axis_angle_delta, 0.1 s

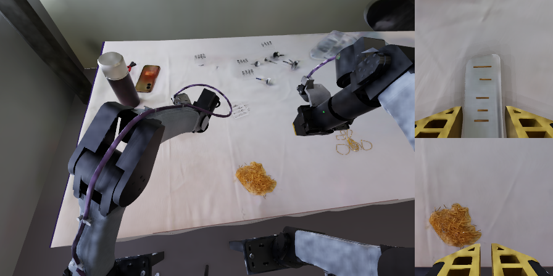R 276 -300 209, 24 1 -97, 0 -100 0, 5. L 466 26 27, 61 33 -72, 39 -92 -9, 31. Camera 57 3 584, 50 -11 -86, -12 -99 6

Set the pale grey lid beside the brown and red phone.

right gripper: 0.4
left position: 6.5 1.4 2.6; rotation: -0.30 -0.31 -0.90 9.4; gripper: 2.6
